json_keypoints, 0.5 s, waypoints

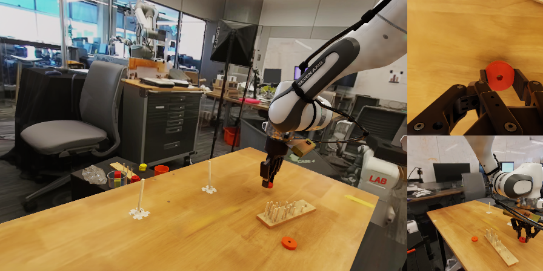R 616 -107 39, 0 0 -100, -10 100 0, 36. Camera 291 578 401, 66 -69 -30, -68 -72 13
{"arm": {"points": [615.3, -107.0, 158.6, 618.4, -134.3, 38.5, 613.0, -78.8, 38.7]}}

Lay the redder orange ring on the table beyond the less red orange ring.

{"arm": {"points": [632.8, 102.5, 165.9, 633.8, 92.4, 45.9, 632.0, 112.4, 45.9]}}
